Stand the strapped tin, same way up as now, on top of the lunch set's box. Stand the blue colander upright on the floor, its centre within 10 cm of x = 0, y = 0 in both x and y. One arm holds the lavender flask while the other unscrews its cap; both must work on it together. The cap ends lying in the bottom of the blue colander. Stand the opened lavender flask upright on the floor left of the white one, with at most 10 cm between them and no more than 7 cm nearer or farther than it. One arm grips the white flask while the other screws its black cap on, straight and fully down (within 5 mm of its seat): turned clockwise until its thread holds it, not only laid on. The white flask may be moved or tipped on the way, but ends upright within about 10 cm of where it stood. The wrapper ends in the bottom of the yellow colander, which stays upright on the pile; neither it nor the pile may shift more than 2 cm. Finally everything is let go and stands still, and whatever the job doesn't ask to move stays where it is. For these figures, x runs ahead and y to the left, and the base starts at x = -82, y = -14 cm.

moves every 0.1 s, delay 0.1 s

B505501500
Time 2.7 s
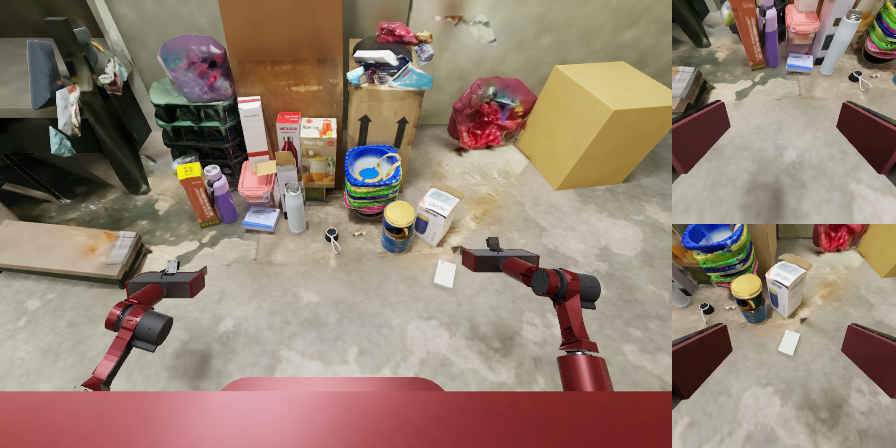C549 R607690389500567574600500500092e612653257 L397697377501565576600499500091e391655242 E500550

R501502500 B510502502
R502501500 B514503502
B518504503
B518504503
B519504503
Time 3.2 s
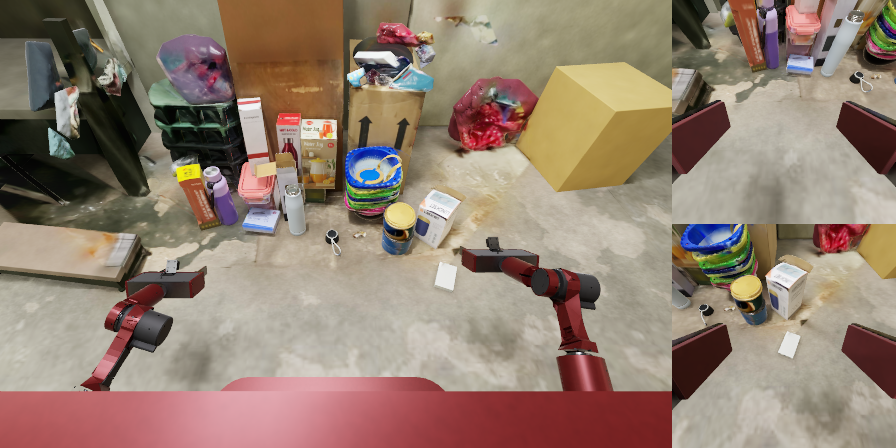C550 R603691388499567574600500501092e609655256 L393699375501565576600499500091e388657240 E500550

B519504503
B519504503
B519505504
B519505504
B518505504
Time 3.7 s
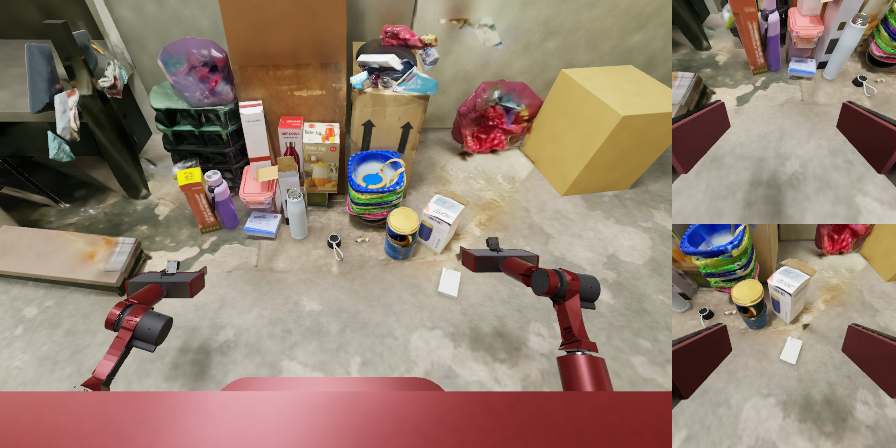C550 R605691389499567574600500501092e611655256 L395699375500565576600499501091e390657239 E500550

B518505504
B518504503
B519504503
B519504503
B519505504
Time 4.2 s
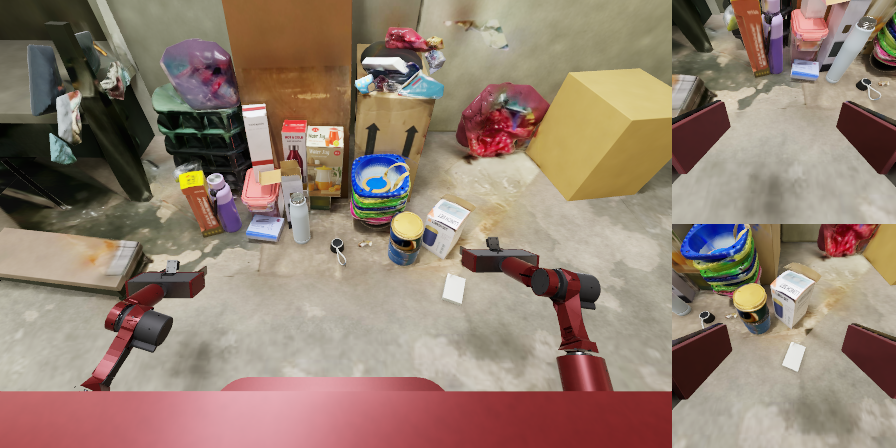C550 R603693385499567574600500501092e609656252 L393700371500565576600499500091e388658236 E500550

B519505504
B519505504
B519505504
B518504504
B518504504
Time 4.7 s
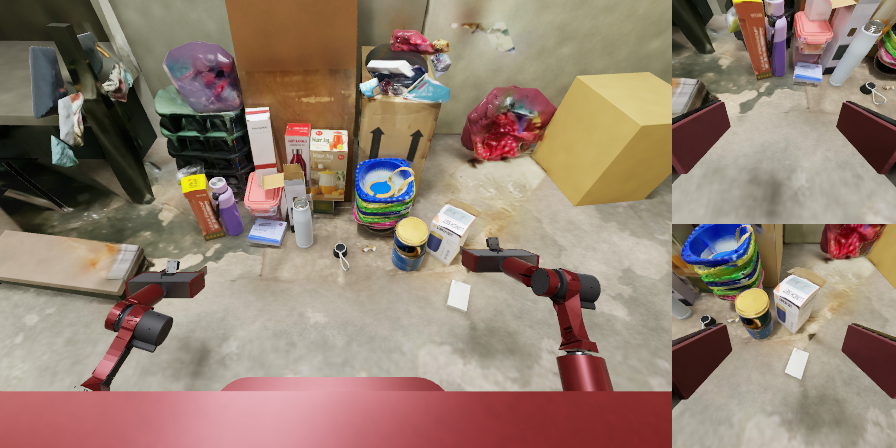C549 R604689389500567574600500500092e609652256 L394697376501565576600499500091e388655241 E500550

B518504504
B519505504
B519505503
B519505503
B519504504
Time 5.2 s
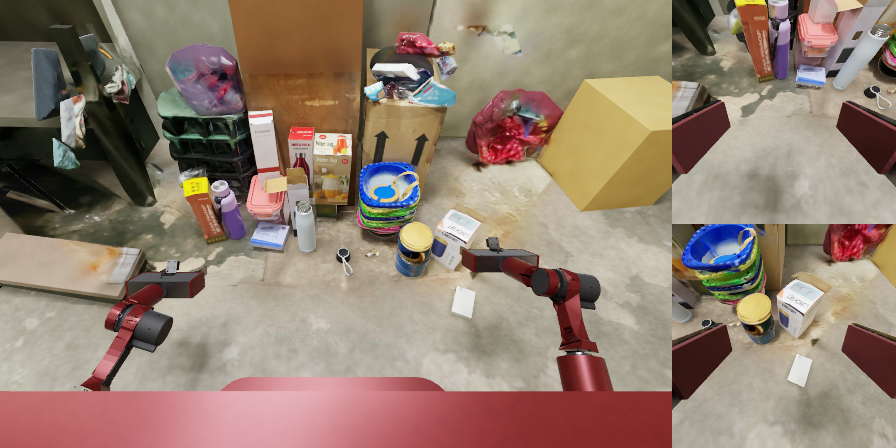C549 R604689390500567574600500501092e609652257 L394697377501565576600499500091e388655242 E500550

B519504504
B519504504
B519505504
B518505503
B518505503
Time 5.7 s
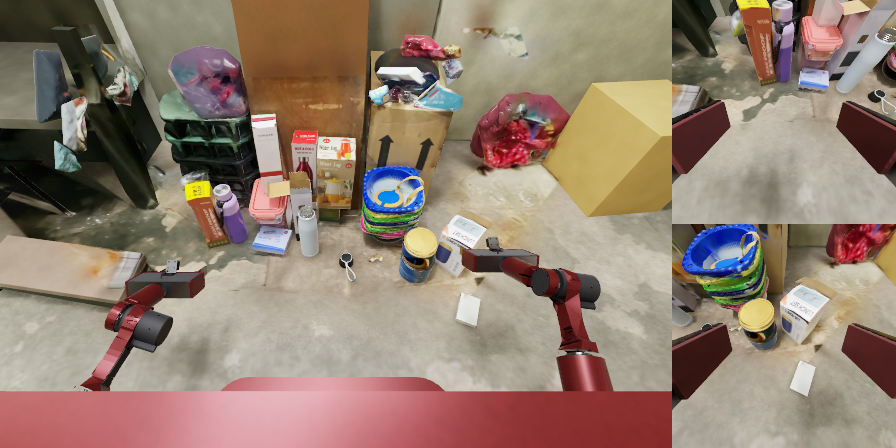C550 R604691390499567574600500501092e610654257 L394699377501565576600499500091e389657242 E500550

B518505504
B519504504
B519504504
B519504504
B519505503
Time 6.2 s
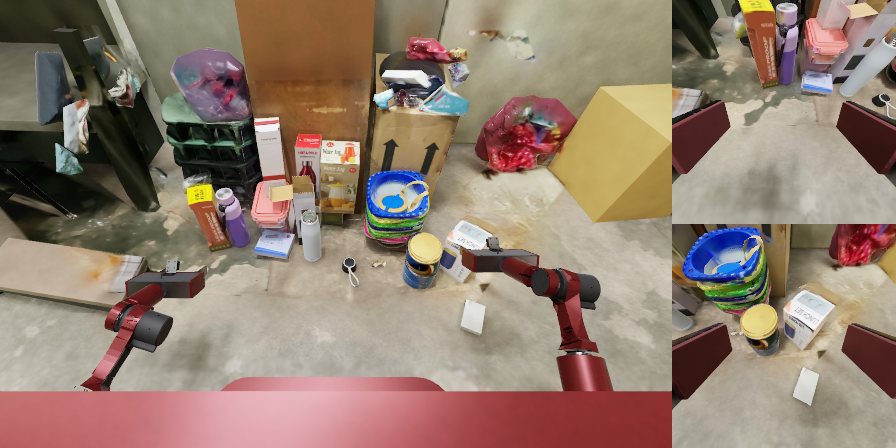C550 R603691393500567574600500500092e607655260 L392699382501565576600499499091e386657246 E500550

B519505503
B519505504
B518504504
B518504504
B518504504
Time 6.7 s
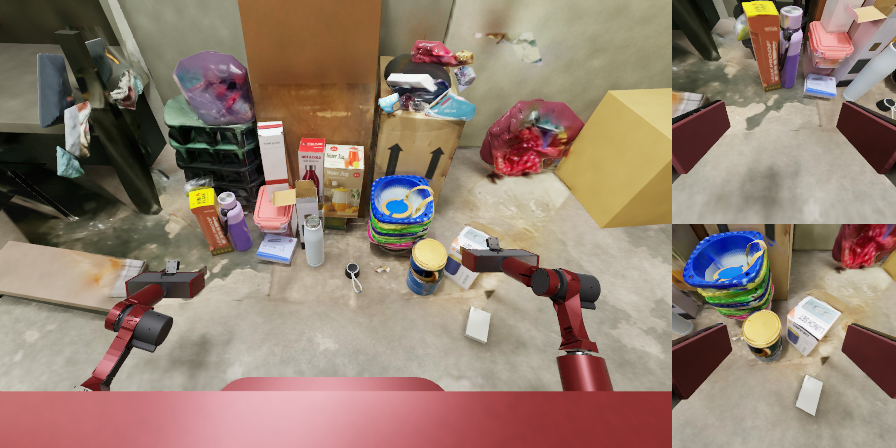C550 R602691388499567574600500501092e607654255 L392699374501565576600499500091e386656239 E500550

B519505504
B519505503
B519505503
B519504504
B519504504
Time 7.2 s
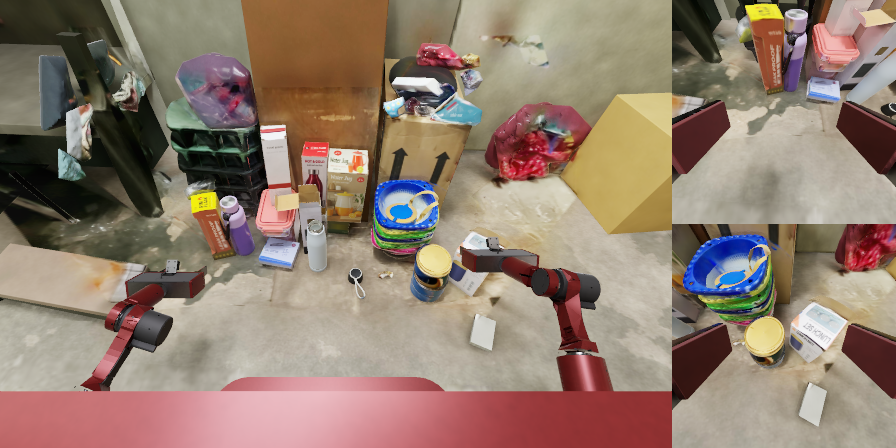C551 R606693384499567574600500502092e613657252 L396701369500565576600499501091e392659233 E500550

B519504504
B518505504
B518505504
B518505503
B519504503
